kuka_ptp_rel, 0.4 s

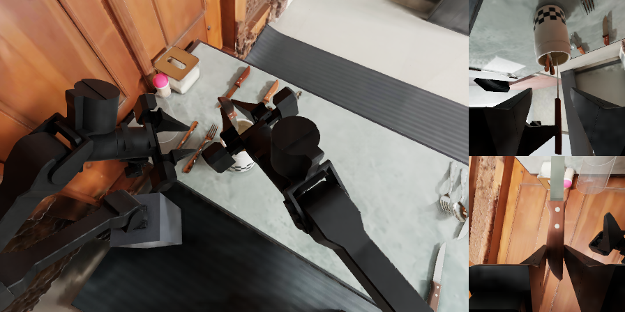R joints 11 126 123 -9 1 166, 284 217 325, 44 87 -20, -89 39 -24, 17. L joints 46 40 54 -53 25 -156, 207 276 259, 66 -50 -56, 65 76 8, 50. Camera 68 81 710, 32 19 -93, 51 -86 0

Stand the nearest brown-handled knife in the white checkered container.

R: PTP_REL {A1 -0.62, A2 -0.64, A3 -5.35, A4 4.73, A5 -0.63, A6 -0.14}
R: GRIP(0.0)
L: GRIP(50.7)
